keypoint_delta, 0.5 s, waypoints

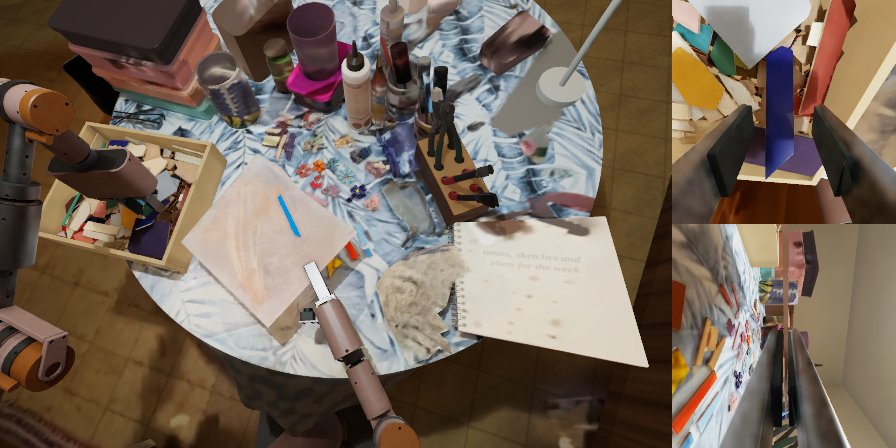R -110 627 128, -44 0 90, 0 -100 0, 2. L -451 620 263, 4 99 -13, 100 -4 -2, 39. Camera 734, -10 94 32, 99 11 0

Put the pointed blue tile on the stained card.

R500500500500496500500505500 L501525502500501498491499501
